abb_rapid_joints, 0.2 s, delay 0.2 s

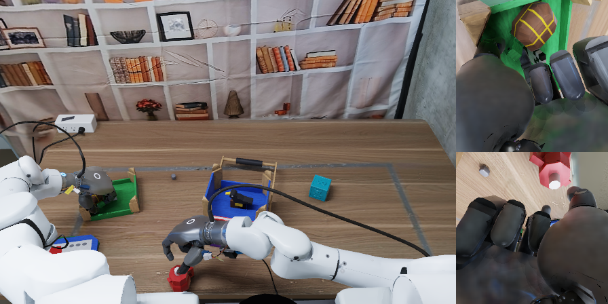R joints -29 -36 -70 -128 -44 -26 36, 330 168 110, -13 22 -97, -86 -50 0, 32, tips -62 -142 232, -59 -184 231, -28 -136 138, -7 -141 132, 7 -152 120. L joints -2 48 66 -31 91 -48 42, 597 428 24, 19 27 -94, 81 -58 0, 23, tips -63 150 220, -62 182 219, -32 148 126, -15 158 120, 5 162 111. Camera -182 47 963, 73 -2 -68, -4 -100 -1
T_ROB_R: MoveAbsJ [-29.4,-35.6,-70.3,-128.2,-43.9,-26.0,36.2], vmax, fine, tool0;
T_ROB_R: g_MoveTo 32.3;
T_ROB_R: Set_thumb [-61.6,-142.4,231.7];
T_ROB_R: Set_index [-59.1,-184.4,230.9];
T_ROB_R: Set_middle [-28.1,-136.2,137.7];
T_ROB_R: Set_ring [-6.8,-140.8,132.5];
T_ROB_R: Set_little [6.8,-152.2,120.4];
T_ROB_L: MoveAbsJ [-1.5,48.4,66.5,-31.1,91.2,-48.5,42.3], vmax, fine, tool0;
T_ROB_L: g_MoveTo 23.2;
T_ROB_L: Set_thumb [-62.9,150.3,219.7];
T_ROB_L: Set_index [-62.5,182.1,219.2];
T_ROB_L: Set_middle [-31.6,148.0,125.5];
T_ROB_L: Set_ring [-15.5,157.6,120.3];
T_ROB_L: Set_little [4.6,161.9,111.2];

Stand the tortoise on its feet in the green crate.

T_ROB_R: g_MoveTo 34.3;
T_ROB_R: Set_index [-59.0,-184.2,230.8];
T_ROB_R: Set_middle [-28.2,-136.2,137.6];
T_ROB_L: MoveAbsJ [-1.5,48.6,66.4,-31.2,91.1,-48.2,42.6], vmax, fine, tool0;
T_ROB_L: g_MoveTo 25.8;
T_ROB_L: Set_index [-62.3,181.7,219.0];
T_ROB_L: Set_ring [-15.5,157.7,120.2];
